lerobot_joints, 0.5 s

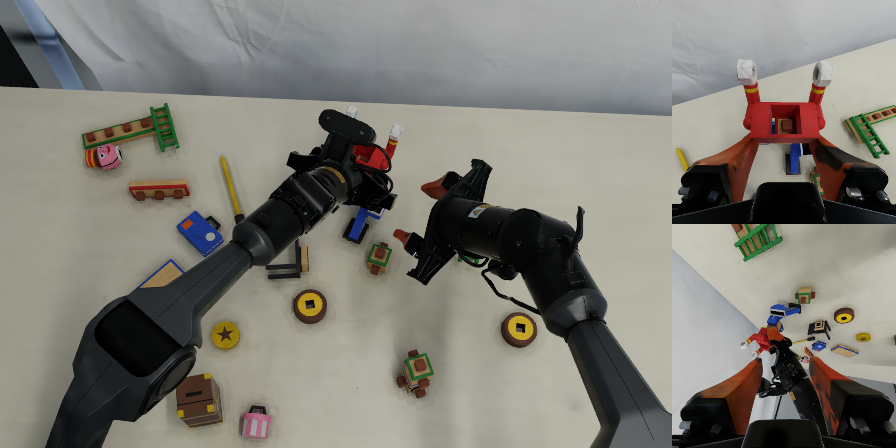R joints 6 94 -69 34 37 105, 394 -132 228, 52 45 -73, -83 48 -30, 63. L joints -40 133 -112 14 32 -22, 515 -47 130, 63 -28 -72, -41 -91 -1, 67. Camera -17 -42 989, 46 2 -89, 4 -100 0
{"right_j1.pos": 5.7, "right_j2.pos": 93.5, "right_j3.pos": -68.5, "right_j4.pos": 34.2, "right_j5.pos": 37.2, "right_j6.pos": 105.3, "right_grip.pos": 63, "left_j1.pos": -40.0, "left_j2.pos": 132.8, "left_j3.pos": -111.7, "left_j4.pos": 14.0, "left_j5.pos": 31.6, "left_j6.pos": -22.2, "left_grip.pos": 67}

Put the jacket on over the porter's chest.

{"right_j1.pos": 5.7, "right_j2.pos": 93.5, "right_j3.pos": -68.5, "right_j4.pos": 34.2, "right_j5.pos": 37.2, "right_j6.pos": 105.3, "right_grip.pos": 64, "left_j1.pos": -40.4, "left_j2.pos": 133.2, "left_j3.pos": -113.8, "left_j4.pos": 14.0, "left_j5.pos": 34.3, "left_j6.pos": -21.5, "left_grip.pos": 26}
